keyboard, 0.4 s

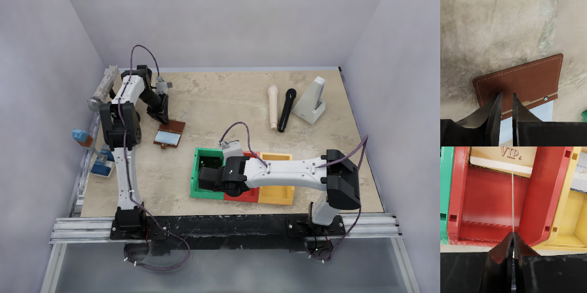R 76 824 312, 17 80 58, 95 -29 13, 1. L -235 911 622, 42 91 5, 89 -40 -21, 9. Camera 933, 0 88 48, 100 0 0

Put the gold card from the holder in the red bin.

R> a1 f9 w2 k1 e3 x1
